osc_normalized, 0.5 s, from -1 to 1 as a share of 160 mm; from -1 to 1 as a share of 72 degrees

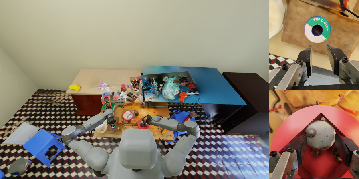R 519 -69 40, 30 41 -86, 80 -60 0, 46. L 434 278 101, 0 0 -100, 38 -92 0, 24. Camera -114 9 1317, 69 2 -72, 4 -100 1

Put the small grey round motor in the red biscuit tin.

[0.005, 0.008, -0.043, 0.000, 0.000, 0.000, 0.96, 0.000, 0.000, 0.000, 0.000, 0.000, 0.000, 0.52]
